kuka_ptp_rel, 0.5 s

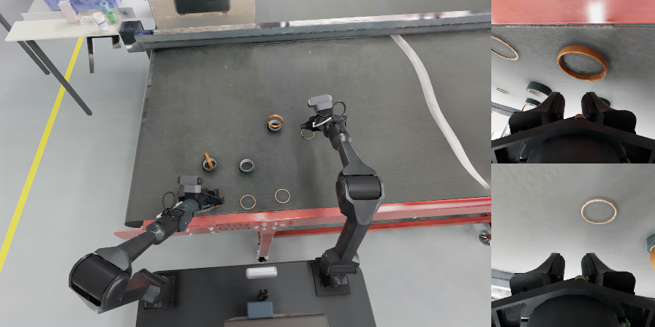R joints -4 111 -85 -8 28 -4, 521 -343 100, 66 -12 -74, -1 99 -16, 20. L joints -29 80 -29 -11 -4 -12, 289 97 55, 63 -39 -67, 27 92 -29, 20. Camera -96 -6 936, 48 -3 -87, -11 -99 -2

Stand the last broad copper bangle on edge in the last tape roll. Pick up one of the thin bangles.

R: PTP_REL {A1 -0.34, A2 4.61, A3 -2.17, A4 4.98, A5 2.05, A6 3.41}
R: GRIP(19.9)
L: PTP_REL {A1 -2.64, A2 -1.07, A3 4.49, A4 6.88, A5 -5.59, A6 3.96}
L: GRIP(19.7)
